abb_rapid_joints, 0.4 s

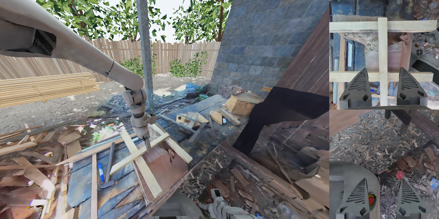R joints -87 -7 5 -101 4 -45 5, 228 -300 -178, 34 0 -94, 0 -100 0, 119. L joints -79 25 144 -109 -128 51 6, 420 146 239, 0 0 -100, -78 -63 0, 119. Base. Camera 46 23 748, 84 -1 -54, -1 -100 1
T_ROB_R: MoveAbsJ [-87.0,-7.4,5.2,-101.1,4.4,-44.6,5.3], vmax, fine, tool0;
T_ROB_R: g_MoveTo 118.7;
T_ROB_L: MoveAbsJ [-79.1,24.7,144.1,-108.9,-127.7,50.5,6.0], vmax, fine, tool0;
T_ROB_L: g_MoveTo 118.9;
Set_base [0.0,0.0,0.0];

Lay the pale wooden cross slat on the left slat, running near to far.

T_ROB_L: MoveAbsJ [-77.4,24.3,144.4,-108.5,-127.3,49.1,6.7], vmax, fine, tool0;
T_ROB_L: g_MoveTo 99.2;
